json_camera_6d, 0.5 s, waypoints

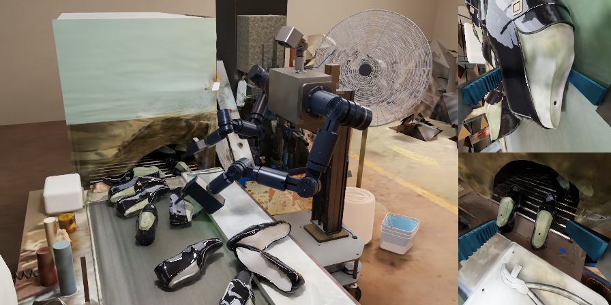R -205 6 2145, -64 37 68, 62 -27 74, 92. L -184 240 1744, -69 54 49, 71 65 28, 92. Camera 836, 0 -94 -34
{"right": {"position": [-0.205, 0.006, 2.145], "rotation": [-0.453, -0.889, 0.059, 0.622, -0.268, 0.735], "gripper": 0.092}, "left": {"position": [-0.184, 0.240, 1.744], "rotation": [0.163, -0.537, 0.828, 0.708, 0.648, 0.280], "gripper": 0.092}}

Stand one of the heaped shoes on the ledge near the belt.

{"right": {"position": [-0.204, 0.004, 2.143], "rotation": [-0.450, -0.891, 0.064, 0.622, -0.262, 0.738], "gripper": 0.092}, "left": {"position": [-0.195, 0.219, 1.736], "rotation": [0.163, -0.537, 0.827, 0.708, 0.648, 0.281], "gripper": 0.092}}
